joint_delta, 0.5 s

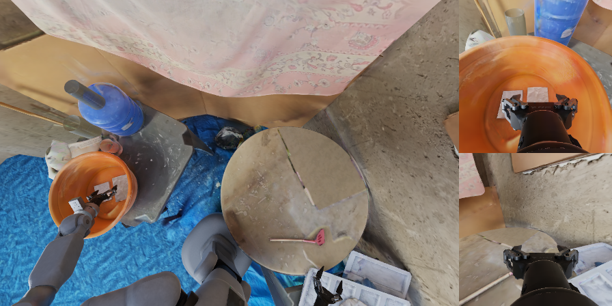R joints -118 68 57 128 33 -10 -9, 378 -370 216, 96 4 -27, 3 -100 -5, 102. L joints 1 56 94 -95 -105 10 7, -51 783 140, 32 45 -83, 82 -57 0, 101. Camera 385 260 1198, 13 11 -98, 63 -77 -1

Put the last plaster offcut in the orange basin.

L641616358409442581550501
